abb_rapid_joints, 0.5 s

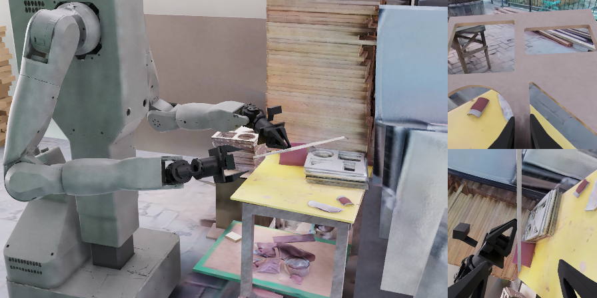R joints 11 -22 9 110 -83 -30 9, 529 -104 743, 70 71 -1, 29 -31 -91, 64. L joints 5 19 -16 -102 11 22 24, 630 70 740, 74 -63 -24, -66 -75 -6, 14. Torso joints -480. Base. Camera 902 -1496 1307, -28 90 -34, 96 30 0
T_ROB_R: MoveAbsJ [10.9,-21.8,9.0,109.8,-82.7,-29.8,8.9], vmax, fine, tool0;
T_ROB_R: g_MoveTo 63.8;
T_ROB_L: MoveAbsJ [4.8,19.3,-16.4,-102.2,11.1,22.4,23.6], vmax, fine, tool0;
T_ROB_L: g_MoveTo 13.9;
Set_torso [-480.4];
Set_base [0.0,0.0,0.0];

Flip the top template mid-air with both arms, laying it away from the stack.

T_ROB_L: MoveAbsJ [4.2,20.3,-16.9,-102.8,10.1,21.2,27.2], vmax, fine, tool0;
T_ROB_L: g_MoveTo 0.0;
